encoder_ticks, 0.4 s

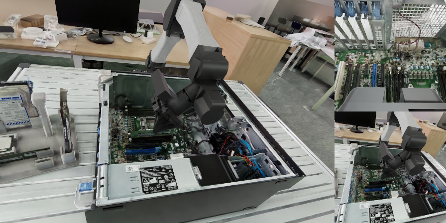R joints 33 127 108 -75 42 94, 391 160 79, 32 -59 -74, -86 -51 3, 0. Camera 764 221 464, -77 -10 -62, -29 93 22
2425,3491,3271,1196,2522,3112,0

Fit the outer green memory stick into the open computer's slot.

2432,3476,3238,1231,2520,3100,0
